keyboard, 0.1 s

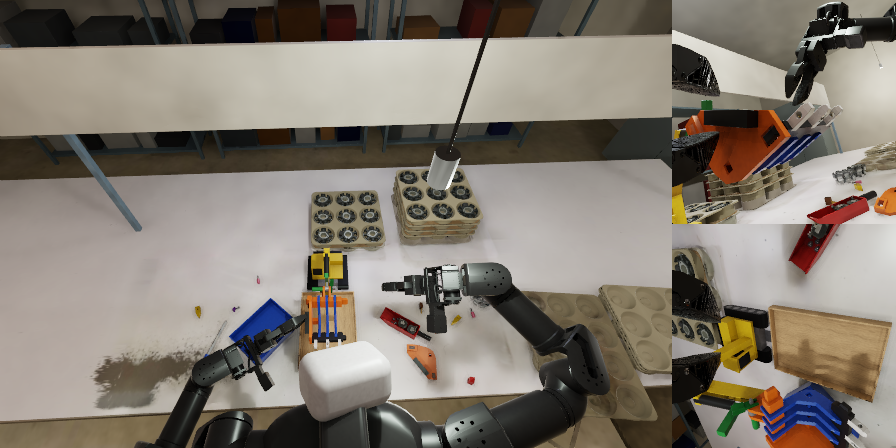R 168 940 517, -51 78 37, -86 -46 -23, 30. L -104 1005 444, 86 -17 48, 0 94 33, 35. Camera 1258, 0 77 64, 100 0 0

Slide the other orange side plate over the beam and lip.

L> a8 f2 s4
